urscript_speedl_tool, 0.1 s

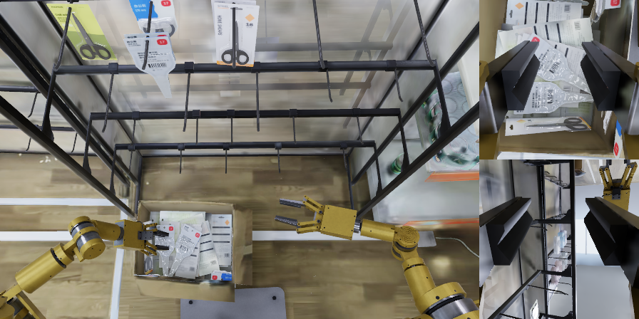R 114 1289 307, -94 21 26, -27 -3 -96, 44. L -279 1464 238, 45 89 3, 5 1 -100, 35. Camera 1909, -1 94 35, 100 1 0

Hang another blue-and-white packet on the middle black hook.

speedl(in_tool([0.000, 0.000, 0.000, 0.00, 0.00, 0.00]), a=5) # right
rq_move(128) # right
speedl(in_tool([-0.308, 0.183, 0.059, -0.21, -0.27, 0.31]), a=5) # left
rq_move(159) # left
